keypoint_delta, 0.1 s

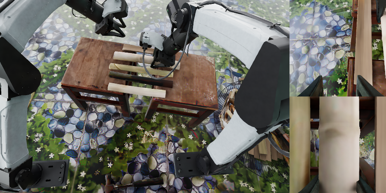R 63 459 345, -45 89 5, 13 1 99, 36. L -61 401 441, 72 69 10, -2 17 -99, 39. Camera 714, 5 92 39, 100 -6 0

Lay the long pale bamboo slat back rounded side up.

R500500500501500509499500491 L500500500500499504500501496
